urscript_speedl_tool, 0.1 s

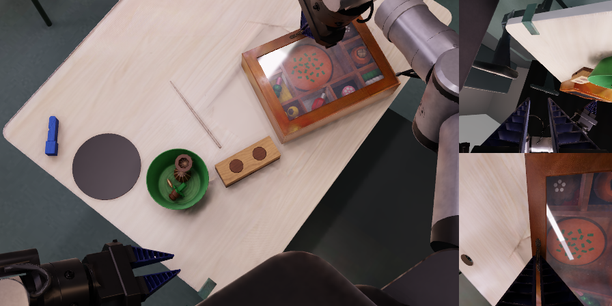R 152 1031 543, -13 96 24, 40 27 -87, 8. L -99 977 73, 81 54 21, -42 29 86, 28. Camera 1105, 0 96 27, 100 0 0

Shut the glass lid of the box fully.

speedl(in_tool([0.000, 0.001, -0.007, 0.00, 0.00, 0.00]), a=5) # right
rq_move(251) # right
speedl(in_tool([0.000, 0.000, 0.000, 0.00, 0.00, 0.00]), a=5) # left
rq_move(185) # left
